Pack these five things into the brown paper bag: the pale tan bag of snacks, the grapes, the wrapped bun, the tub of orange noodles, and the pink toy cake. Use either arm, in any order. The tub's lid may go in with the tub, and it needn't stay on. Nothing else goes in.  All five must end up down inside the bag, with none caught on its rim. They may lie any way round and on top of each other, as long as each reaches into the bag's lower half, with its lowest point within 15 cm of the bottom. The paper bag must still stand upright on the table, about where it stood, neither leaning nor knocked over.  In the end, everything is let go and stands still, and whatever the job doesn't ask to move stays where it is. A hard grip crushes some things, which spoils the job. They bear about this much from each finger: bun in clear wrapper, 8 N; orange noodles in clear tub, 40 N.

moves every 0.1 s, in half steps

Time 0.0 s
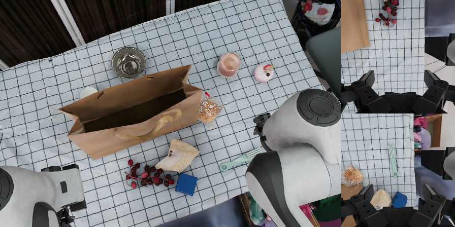C573 R560701286502600496526496404085e590614174 L438699255502600498528498404085e468613142

L511528506501494492487
L519556513501488484487
L528578518501484477490
L531598521501480473500
L533608522501478471500
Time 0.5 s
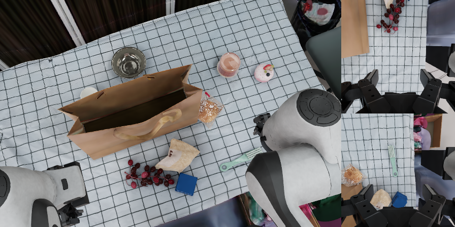C573 R560701286502600496526496404085e590614174 L441707257512599500533496406072e467612146

L535604522503480473500
L535604522503480473500
L535602522505480474500
L533600520505482474500
L531602519505484472500
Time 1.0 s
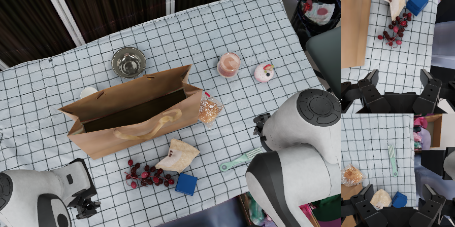C573 R560701286502600496526496404085e590614174 L448724261528596505545492411072e461608157

L531604519507484473500
L527602520507484475500
L527604520507484479500
L526600517506486483500
L523592514505488487500
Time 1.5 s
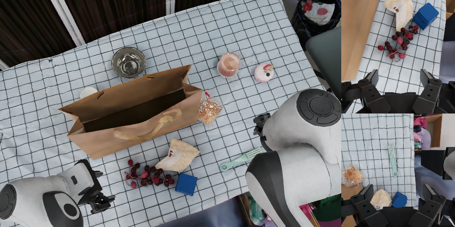C573 R560701286502600496526496404085e590614174 L454739265542589514553488416072e456606171

L516574510503492491500
L510562508501494496500
L508552509503494499500
L506544513
L506540513502496501500
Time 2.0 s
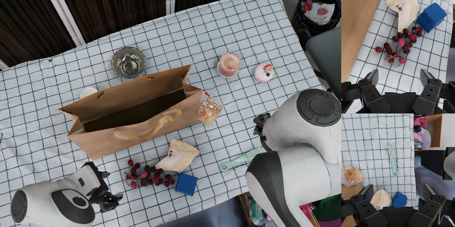C573 R560701286502600496526496404085e590614174 L458748266545587518557487419072e455606183

L504536512
L502534511499496502500
L501532509
L501530509499496502500
L503530510
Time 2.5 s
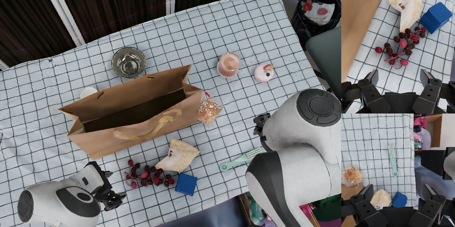C573 R560701286502600496526496404085e590614174 L459752267545587519559487421072e456607188

L502524507
L500520506
L498516506
L496512505
L497512503
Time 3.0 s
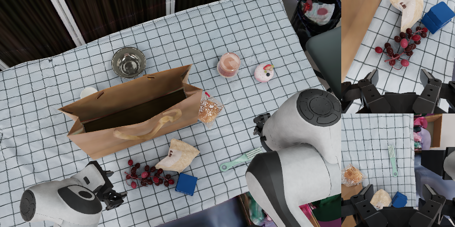C573 R560701286502600496526496404085e590614174 L460753268545587519560486421072e456607190

L497512503
L499510502
L499508502
L499504502
hold
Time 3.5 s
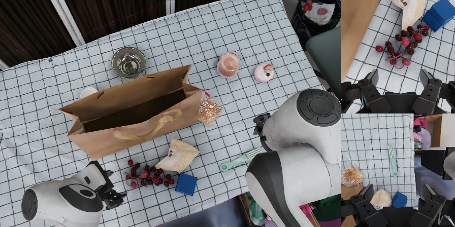C573 R560701286502600496526496404085e590614174 L459755268544588519559487421072e456608192

hold
hold
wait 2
L514524507
L526548515503500499500
L532564517
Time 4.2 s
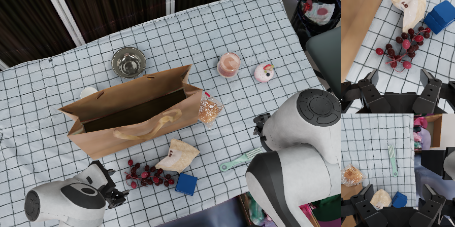C573 R560701286502600496526496404085e590614174 L461757269545587521560488421072e457609196

L533576515
L526574515
L521566518
L513550517
L507536515
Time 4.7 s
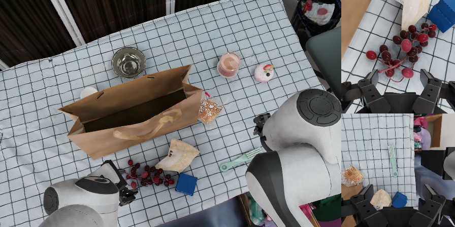C573 R560701286502600496526496404085e590614174 L467768271545587520559487420072e461613209

L502520511
L499510508
L497504508
L498500506
L498500506500500500460
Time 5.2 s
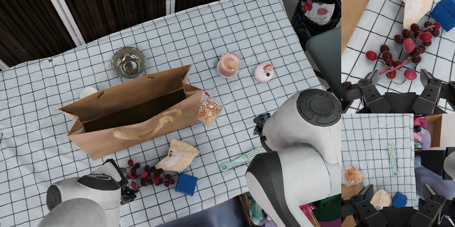C573 R560701286502600496526496404085e590614174 L467770272545587520559487420070e461615212

L499500504500500500460
L499500504500500500460
L499500502500500500460
L500500500500500500460
L498500499500500500460
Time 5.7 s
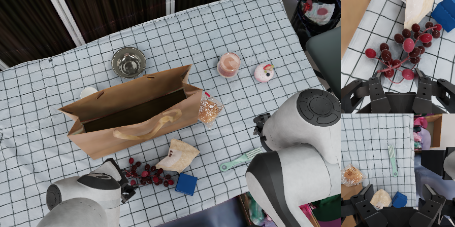C573 R560701286502600496526496404085e590614174 L467770272545587520559488420049e461615212

L498500499500500500460
L498500499500500500460
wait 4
L494488494
L487476489
L476452483
L465428478
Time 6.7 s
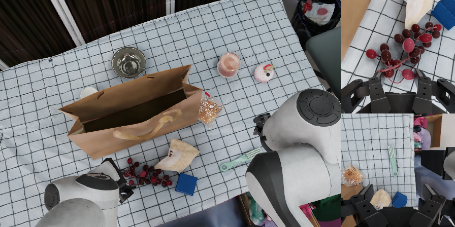C573 R560701286502600496526496404085e590614174 L465769272544588519558488420049e461614211

L475430479
L488442479
L503460480
L509474480
L509482480
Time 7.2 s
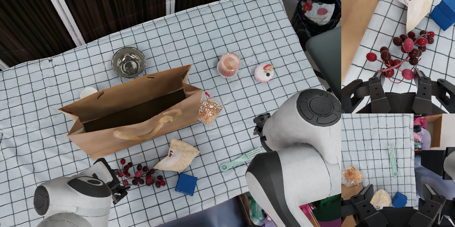C573 R560701286502600496526496404085e590614174 L462763271543588520559490420049e459611204

L508484484
L507484486
L505486491
L504490495
L503494499
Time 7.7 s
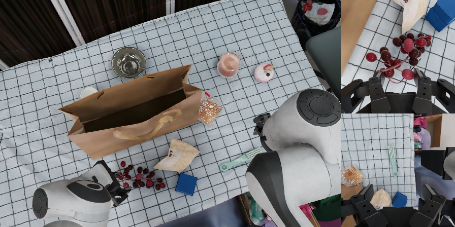C573 R560701286502600496526496404085e590614174 L463761269544587520559488420049e458610200

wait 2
L499504502
L499504502
L499504502
L499504502
L499504502
L499504502
L499504502
L486466497499490502490
L474428491497480501490
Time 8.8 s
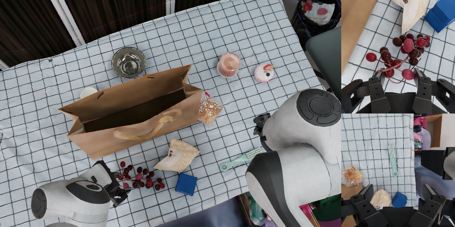C573 R560701286502600496526496404085e590614174 L462760269544588519560487421049e458609197

L475384492498470506490
L482348490499462508490
L496326488501458511490
L508318484502456511490
L513318479501456511490
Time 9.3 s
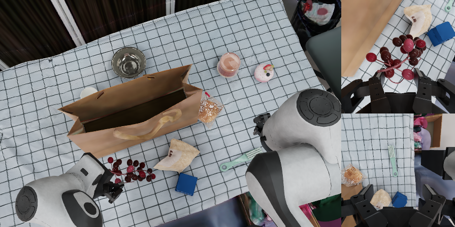C573 R560701286502600496526496404085e590614174 L459735270535591522576486437049e459607169

L512324477501456511490
L508330475499456510490
L508334477496458511490
L508334484495458509490
L508332490493458508490
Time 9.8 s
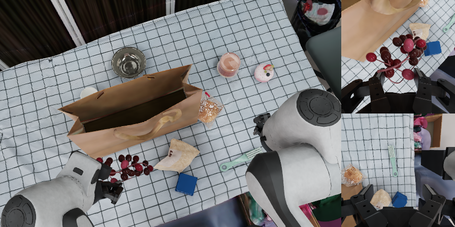C573 R560701286502600496526496404085e590614174 L461705267522594525591489459049e471615140

L510332508490458509490
L513336519489456509490
L517348550484456509490e542484550
L520358577480456508490
L520390596479462506490
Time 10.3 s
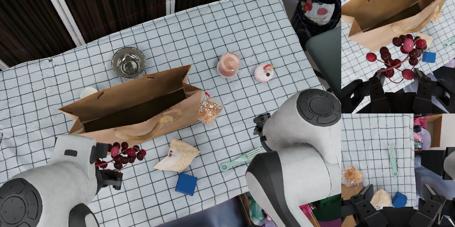C573 R560701286502600496526496404085e590614174 L462677271508597521599495487049e481617140

L519418610478468503490
L517442616477472500490
L514462594482482496490
L516466594482484496490
L520462596482482496490
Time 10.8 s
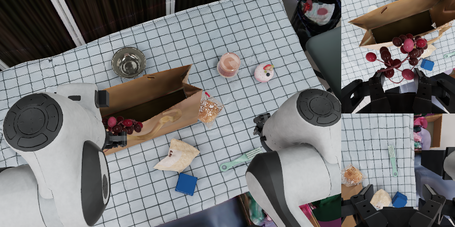C573 R560701286502600496526496404085e590614174 L464669285502599510600498505049e478610160

L522456603482480498490
L523462588486486497490
L525466595487486495490
L523470599485484495490
L524470608481480494490
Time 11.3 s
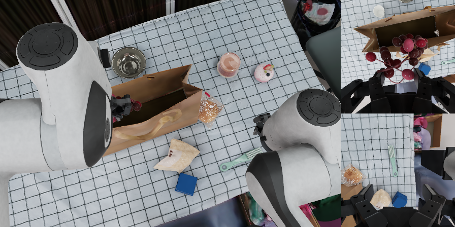C573 R560701286502600496526496404085e590614174 L465664299499600500598501517049e470607178

L524476591486486493490
L522512577490490492490
L520546560492494493490
L521564545494496494490
L523578533498498495490
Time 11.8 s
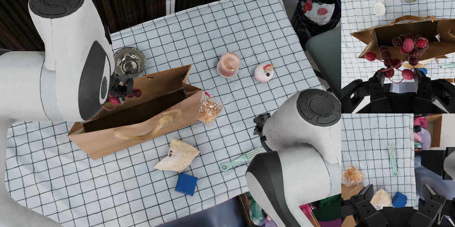C573 R560701286502600496526496404085e590614174 L465670308500600492597502525049e462608193

L524584527
L521588518
L521594513
L520598511
L518596510
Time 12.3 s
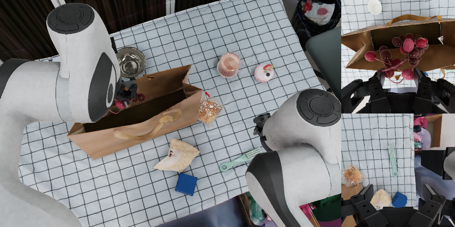C573 R560701286502600496526496404085e590614174 L466686311502600491597501525049e460609197

L517598512
L516600514
L516598514
L516600516
L516600516
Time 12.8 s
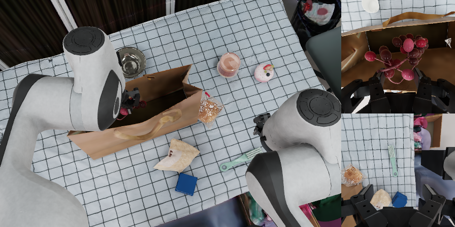C573 R560701286502600496526496404085e590614174 L466703311501600491597501525049e458610201

L516598516
L516600516
L516598516
L516594516
L514570515
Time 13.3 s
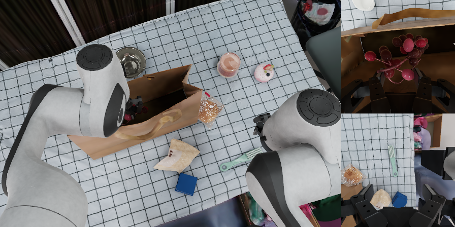C573 R560701286502600496526496404085e590614174 L466720312501600491597501525049e454612207

L512560515
L512550515
L512546515
L512542515
L513538513
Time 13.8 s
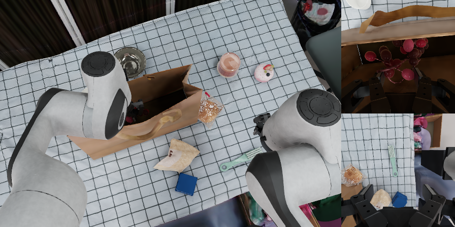C573 R560701286502600496526496404085e590614174 L466729313502600491597501524049e452614211

L513534513
L511530512
L511528512
L511528512
L511526510
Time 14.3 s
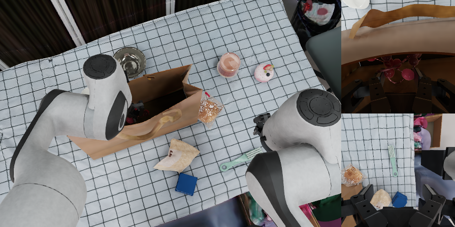C573 R560701286502600496526496404085e590614174 L466733313502600491597501524049e451616213

L511522510
L512516508
L511512510504500499536
L511508510504500499536
L511508510504500499536
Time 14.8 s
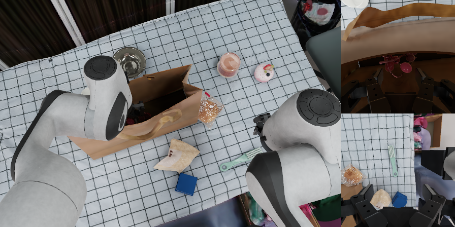C573 R560701286502600496526496404085e590614174 L466734313502600491597500524060e450616214

L511508510504500499529
L512508508504500499521
L509506503503500499512
L504504501
hold
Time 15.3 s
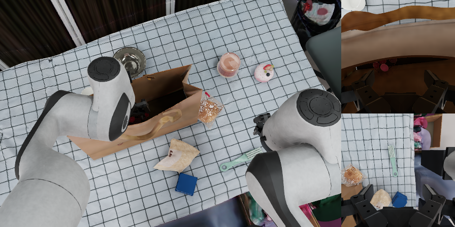C573 R560701286502600496526496404085e590614174 L467735315502600493597500524085e451616215

hold
hold
hold
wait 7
R499510521500490500500 L501468496
R498518544501478498500 L503438492
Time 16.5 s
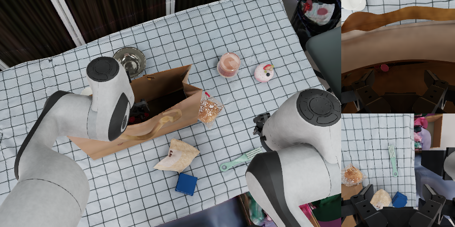C573 R560702286502600497528496404085e590614175 L467735315502600493597499525085e451616214

R497526564501470498500 L503410491
R499532578501464496500 L501388485
R499534584499462496500 L501380485
R496536585499462496500 L499378483
R494534585499462496500 L499382483
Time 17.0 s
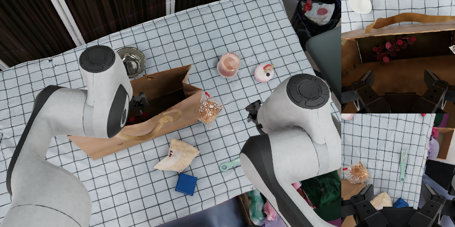C573 R560707298504600499546498411085e588609187 L468717314502600494596499526085e456612206

R494534585499460496500 L499386483
R494532585499460496500 L501388485
R495524564499470497500 L500420487
R497524564501472498500 L499420485
R498526569501468496500 L496416482496506499500
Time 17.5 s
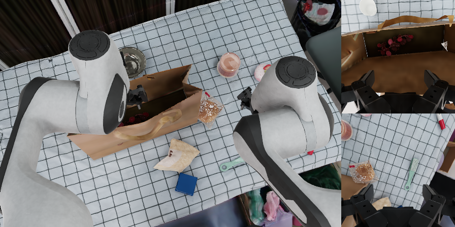C573 R559712310505600501563498422085e585606201 L468701312502600495596500526085e459609199

R498528575503464497500 L494406479496504499500
R496532581501462496500 L477408463
R496534585501460496500 L461416447
R496536587501462496500 L449430434500504500500
R496536587501462496500 L437452424
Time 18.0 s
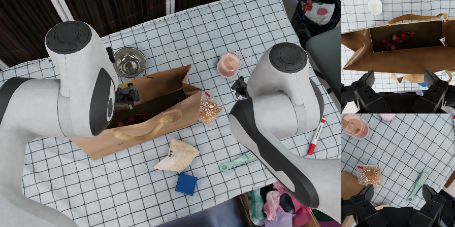C573 R559716322505600504578499438085e581606213 L463687307502600495597499526085e463608191

R496536587501462496500 L432474415
R496536587503460497500 L430490407
R496526566501472496500 L449496426
R497528564501472498500 L452498424499504502500
R494528568503470499500 L450498424
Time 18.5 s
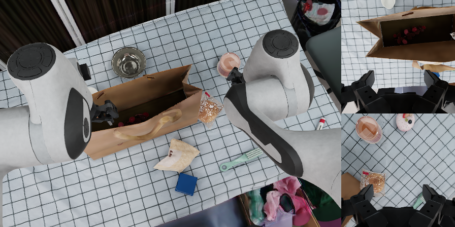C573 R559721334506600507589498454085e578608225 L452686296502600495596500526085e467606181

R492530578503464499500 L442498417502506501500
R491534582502464501500 L433496412
R490536585502462501500 L429496410504504499500
R491538588501462503500 L431496411506504502500
R493540588501462503500 L433496412506504502500
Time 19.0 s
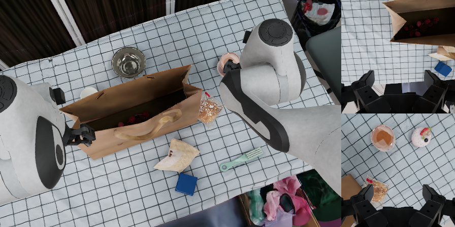C573 R558726346504599510597498476085e574611236 L439686283501600496597500526085e471607171

R495540589501464503500 L435498412506504502500
R497540590504464501500 L436498415506504502500
R495538589504464501500 L435500417506504502500
R493538588503462503500 L433500418506504502500
R491538588501462503500 L431500417506504502500
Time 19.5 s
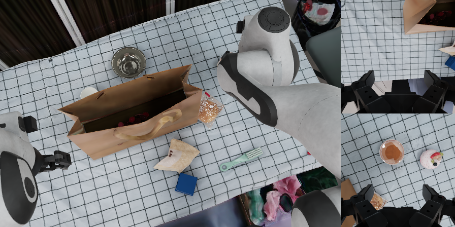C573 R558732360502599512600498498085e571616247 L427686269502600498596499526085e476608162

R491530569501472503500 L451498439503506503500
R491536564501474503500 L449498438503506503500
R489540557501472503500 L449498438502506505500
R489540556501472504500 L445500437502506505500
R491538550501474504500 L449500440502506505500
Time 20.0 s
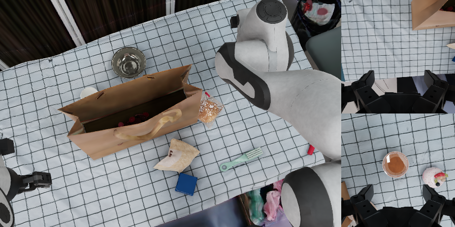C573 R557737368500599513599498515085e570622256 L418686260502600500596498526085e478610158

R493542544501476504500 L464498456501506504500
R492542535503478503500 L480498472501506504500
R492540529503480503500 L491498484498506506500
R492536523501484503500 L494498487498506506500
R491530520501486504500 L493498489498506506500
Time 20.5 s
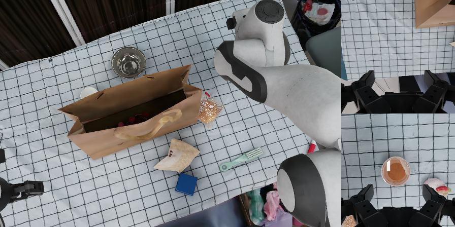C573 R557743372498599513596498527085e571626261 L415686256502600501597498526085e479611156

R494526519501488504500 L495498490499504504500
R494524519501488504500 L496498492
R494526519501488504500 L498498493
R494524517501490504500 L498498495
R495518515501492503500
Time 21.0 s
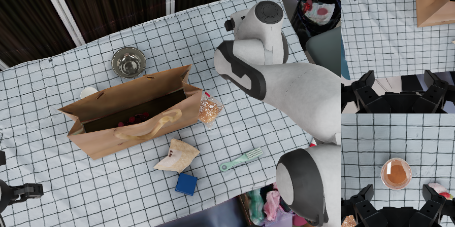C573 R556747374497599512595499533085e571628263 L414686255500600500597500524085e480611155

R494514513501496503500
R494508513
R494506511
R494506511
R497506509
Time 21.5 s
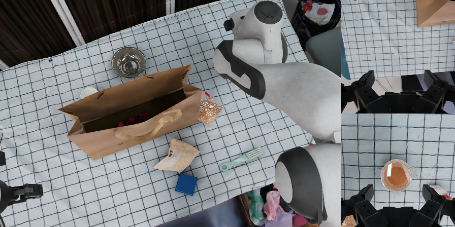C573 R556747374496599513594499534085e571628264 L414686255500600500597500524085e480611155

R497506508
R499504504
hold
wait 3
R492528504
R487556508
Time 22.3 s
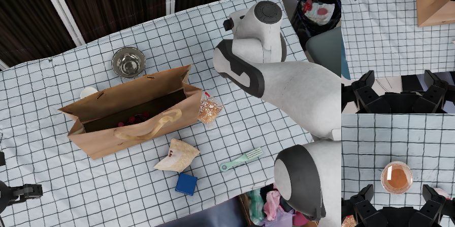C573 R555749375495599513594500534085e571630266 L414686255500600500597500525085e480611155

R489554509
R490564509
R494564513
R495560513
R495560513
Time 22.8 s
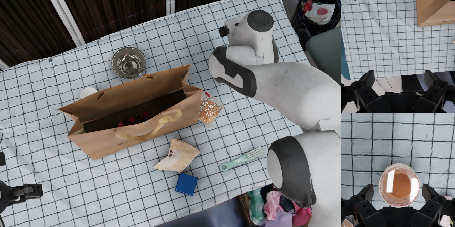C573 R554760376495599513594500535085e570635271 L414686255500600500597500525085e480611155

R496546511
R498534512
R499516510
R499506508
R498500506
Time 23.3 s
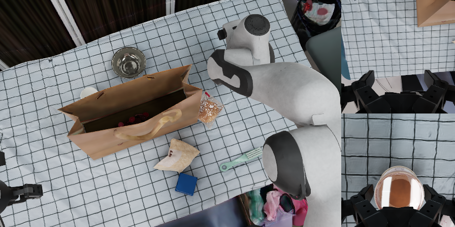C573 R554766378495599513594500535085e569639274 L414686255500600500597500525085e480611155

hold
R497500501500500500477
R498500499500500500477
R500500500500500500481
R501502498500500500488
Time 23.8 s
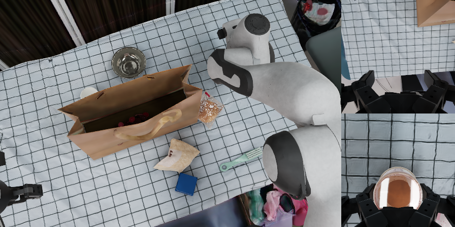C573 R553765378495599513594500535074e570639273 L414686255501600500597500525085e480611155

R501502498500500500488
R501502498500500500488
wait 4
R503488492
R506474489
R507446486
R508420482
R508422482
R508434475
